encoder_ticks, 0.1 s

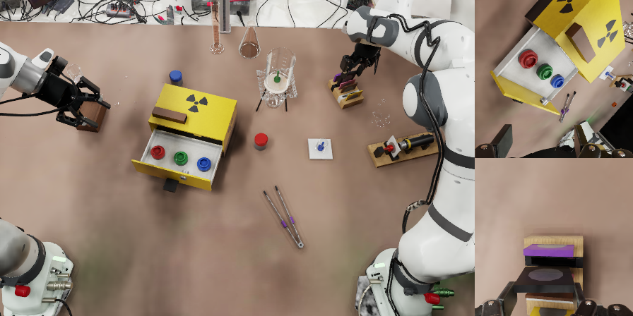R joints 11 39 -8 -91 17 125 -29, 678 -448 102, -8 13 -99, 36 -92 -15, 60. L joints -22 -17 19 -148 -49 114 -4, 371 341 272, -14 -75 -64, 54 -60 59, 65. Camera -198 -30 1184, 44 -1 -90, 2 -100 2
2170,2489,1954,1018,2239,3474,1721,60,1802,1859,2267,362,1490,3345,2003,65

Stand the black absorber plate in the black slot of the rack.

2162,2510,1959,1047,2247,3466,1710,20,1802,1859,2267,362,1490,3345,2003,64
